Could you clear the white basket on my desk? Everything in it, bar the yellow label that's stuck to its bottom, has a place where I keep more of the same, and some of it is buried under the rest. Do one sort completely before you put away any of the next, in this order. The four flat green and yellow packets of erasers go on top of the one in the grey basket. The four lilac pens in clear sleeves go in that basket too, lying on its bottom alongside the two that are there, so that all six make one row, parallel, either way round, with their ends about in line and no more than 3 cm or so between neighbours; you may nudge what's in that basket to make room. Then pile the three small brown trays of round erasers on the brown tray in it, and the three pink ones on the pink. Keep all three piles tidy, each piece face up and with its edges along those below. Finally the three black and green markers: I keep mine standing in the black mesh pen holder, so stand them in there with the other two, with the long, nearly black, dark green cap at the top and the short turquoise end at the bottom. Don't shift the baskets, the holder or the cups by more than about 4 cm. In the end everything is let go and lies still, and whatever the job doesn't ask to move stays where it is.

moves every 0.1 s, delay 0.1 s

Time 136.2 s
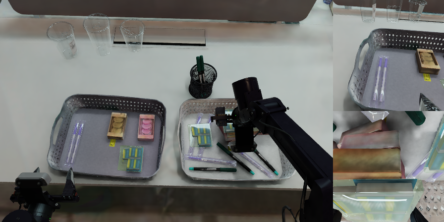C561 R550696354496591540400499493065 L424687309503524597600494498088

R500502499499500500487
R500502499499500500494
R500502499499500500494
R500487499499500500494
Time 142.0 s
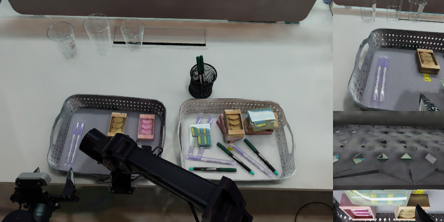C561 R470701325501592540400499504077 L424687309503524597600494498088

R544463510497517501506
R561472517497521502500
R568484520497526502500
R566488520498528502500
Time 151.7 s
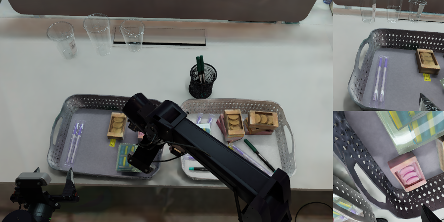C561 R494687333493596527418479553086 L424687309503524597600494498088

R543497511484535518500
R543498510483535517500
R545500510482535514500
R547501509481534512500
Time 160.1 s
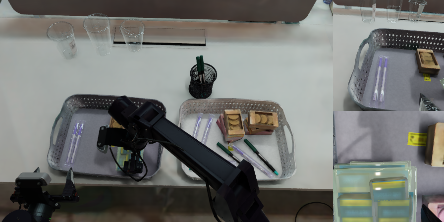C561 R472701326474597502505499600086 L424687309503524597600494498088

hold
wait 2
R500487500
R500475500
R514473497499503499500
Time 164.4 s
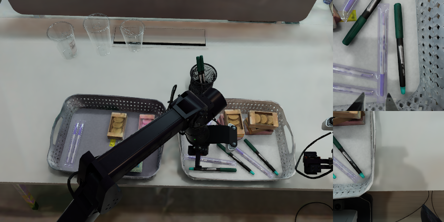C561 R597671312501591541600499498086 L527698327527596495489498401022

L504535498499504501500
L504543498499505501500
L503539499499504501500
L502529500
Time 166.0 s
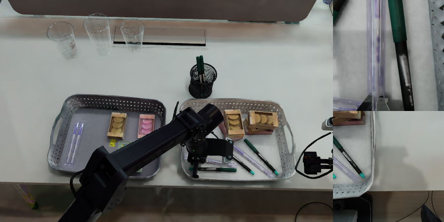C561 R597671312501591541600499498086 L528716326527596493483498402008

L499476500
L495458500
L491447499500500499500
L489453499
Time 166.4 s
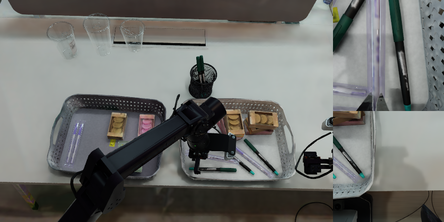C561 R597671312501591541600499498086 L528706326526596493483498402008

L490461499
L493479498
L497493497
L499499497
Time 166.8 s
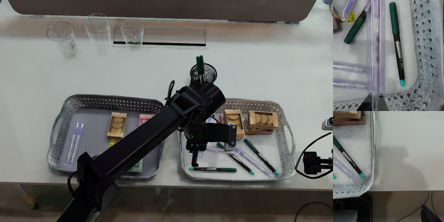C561 R597671312501591541600499498086 L525694327527596494483499401008

hold
hold
hold
hold
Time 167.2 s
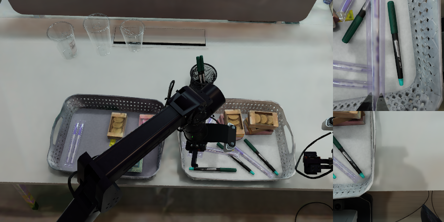C561 R597671312501591541600499498086 L525694326527596494483498402008

hold
hold
hold
R492506504498495499494 L489500501500496501500
R484513509496491497494 L477500502500492502500
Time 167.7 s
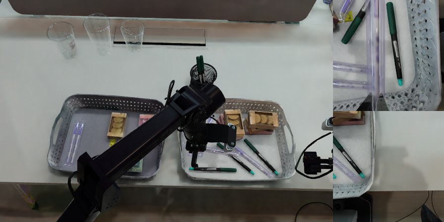C561 R597671313501591541600499499085 L525694326527596493483497402008

R474521514492481494487 L462496508501483503500
R469526516489473492487 L452493512502476503500
R466527517488465492487 L446495512502469505500
R466526517488462492487 L446496511502465506500
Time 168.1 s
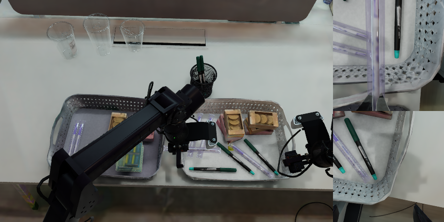C561 R586679318496595530596496527069 L509694326523597496504495400008

R466526516488463494487 L447497511503461506500
R467526515489466496487 L447497510503460506500
R474521512493475498487 L447497511504458505500
R480516508496484499487 L447497510505458505500
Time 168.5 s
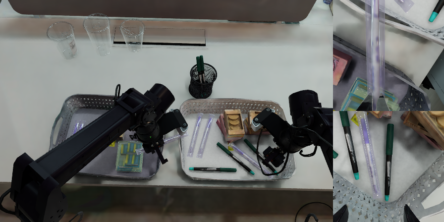C561 R572689325491599512574498567050 L489694329514599505549497413008

R490507504498492499487 L445498510507458504500
R496502502500497499487 L445498510508458503500
R500500500500499499487 L444499511509459502500
R500500500500500499490 L443500510509461501500
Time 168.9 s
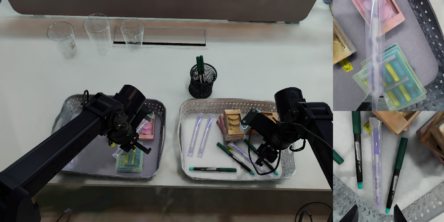C561 R568692327491599509567500574031 L468693331504599516586505448008

R501500499500500499494 L445506510508466501500
L448512510508471501500
L462515508507480501500
L473514507506486501500
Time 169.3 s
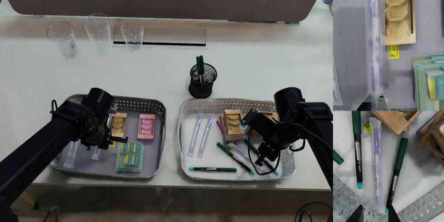C561 R568692327491599509567499575023 L449697333496597522599507486008

L487507506505493501500
L493501504503496501500
L497498503503498501500
L497498502502498501500
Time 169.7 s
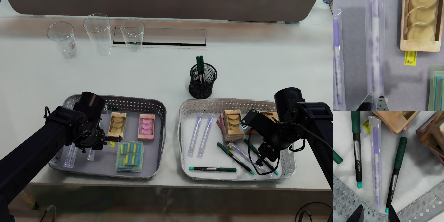C561 R568692327491599509567499575023 L445700334495597525600507494008

L497498502
L497499502
L497499502
L497499501
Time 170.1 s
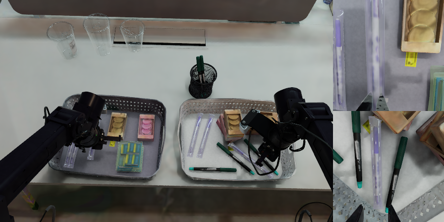C561 R568692327491599509567499575023 L444700334494596526600507495008

hold
hold
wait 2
R495512504 L492505499500500499500
R489524507500501500500 L484509498500501498500
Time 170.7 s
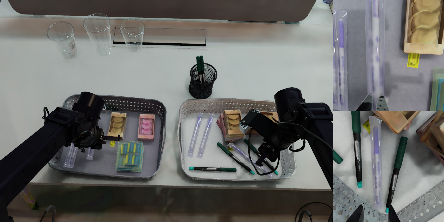C561 R568692327491599509566499575023 L443700334493596527600508496008

R485538510500503501500 L475516498500502494500
R484547512500504501500 L472520498500504491500
R490540509501504500500 L481524499500504492500
R495529506 L493524501501504495500
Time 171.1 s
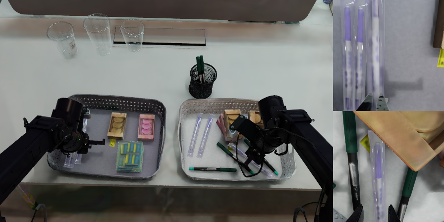C561 R563707329491599508568500574023 L432707332499597526600502498008

R500517505 L502521502501503497500
R500513503 L502517502
R500507501 L502512502
R500504501 L502509501
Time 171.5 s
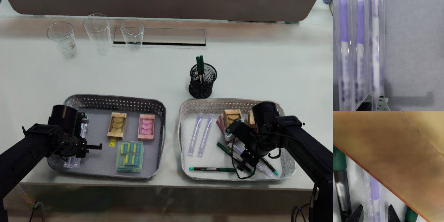C561 R562713330492599510569499572023 L431714333501596527600500496008

R500502501500500500494 L503505500
R500502501499500500494 L503503500
R500502500499500500488 L503502500
R500501500499500500489 L503502499
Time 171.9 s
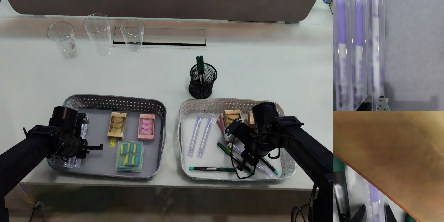C561 R562713330492599510569499572016 L431715333501596527600500496008

R500500500500500500492 L503502499
R500501500500500500494 L503502499
R500500500500500500495 L502502499
R500500500500500500495
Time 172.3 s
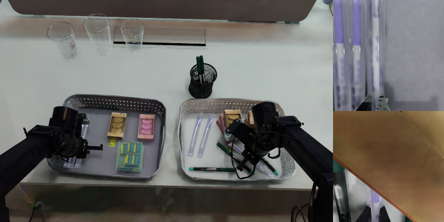C561 R562713330492599509569499572008 L431715333502596527600499495008

R500501500500500500504 L501501500500501499514
L501500500500501500506
hold
hold
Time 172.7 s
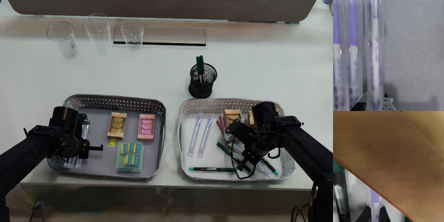C561 R562713330492599509569499572008 L432715333503596527600498494016

hold
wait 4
R500488500
R500475500
R497457499
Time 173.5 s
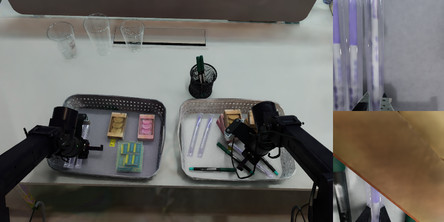C561 R562712330492599509569499572008 L432715333503596527600498494014

R493446498
R492454496
R494466494
R498482494
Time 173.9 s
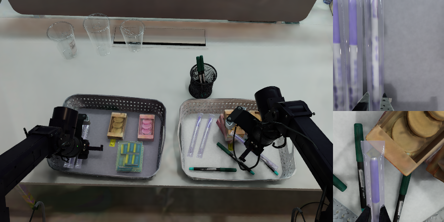C561 R560695331491599511568498573008 L432716333503596527600498494014

R500491496
R501496497
R501496498
R500496499
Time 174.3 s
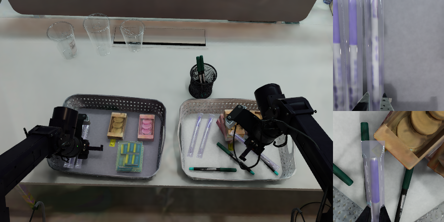C561 R559693330492599509569499573008 L432716333503596527600498494014

R500496498
R500496499
R500497500
hold
hold
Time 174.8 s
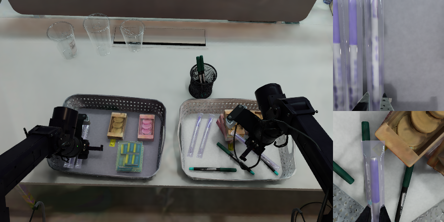C561 R559692330492599509569499572008 L432716333503596527600498494014

hold
R489504499500496500500
R478508498500491500500
R463514497500480500500
R455519496499472500500
R449523495499465500500
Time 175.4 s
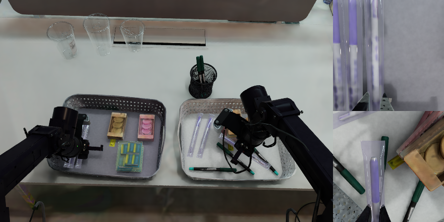C561 R549695329491599508556499583008 L432716333503596527600498494014

R448524496500463501500
R456525498500469502500
R465527498500477502500
R481526499500488502500
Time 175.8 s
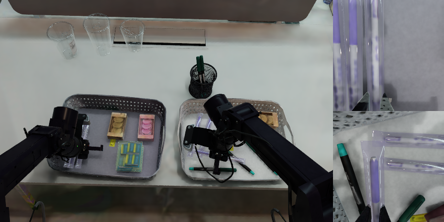C561 R532704327489599503518500598008 L432716333503596527600498494014

R492525500500495501500
R498520500
R500515501
R500508501
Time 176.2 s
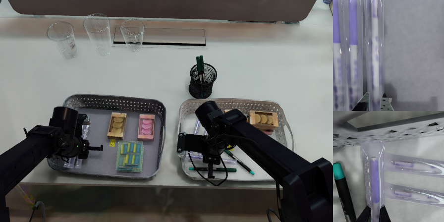C561 R528711327488599502512499599008 L432716333503596527600499494014

R500505500
R500504499500499501514
R500504499500499501507
R500503499
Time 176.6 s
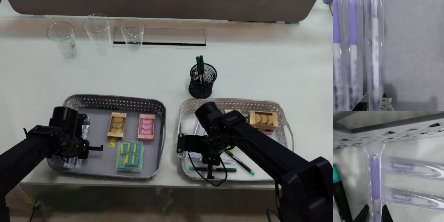C561 R528712327488599502512499599015 L432716333503596527600499494014

hold
hold
hold
hold
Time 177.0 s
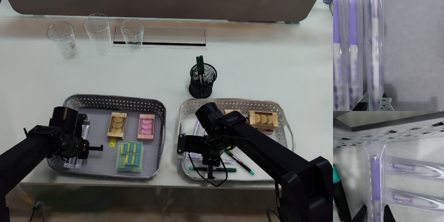C561 R528713327487599502511499599016 L432716333503596527600499494014

hold
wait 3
R500488500 L500487500
R500477500 L500473500
R510472498 L507455500499507500508
